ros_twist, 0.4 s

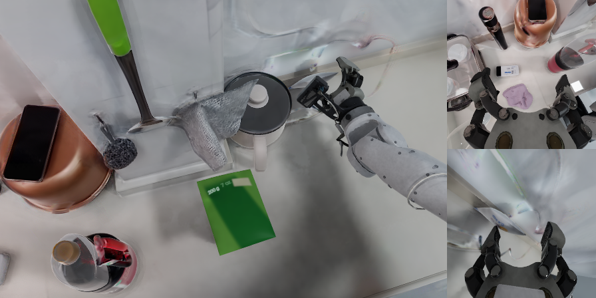R 660 -409 129, 97 -4 -22, 16 -58 80, 89. L 355 446 303, 74 -30 -60, -38 -93 -1, 121. Camera 234 -10 866, 38 -11 -92, -28 -96 0

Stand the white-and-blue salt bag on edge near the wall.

right_twist: {linear: {x: 0.050, y: -0.005, z: 0.021}, angular: {x: 0.10, y: -0.06, z: -0.06}}
right_gripper: {position: 0.089}
left_twist: {linear: {x: 0.000, y: 0.000, z: 0.000}, angular: {x: 0.00, y: 0.00, z: 0.00}}
left_gripper: {position: 0.121}
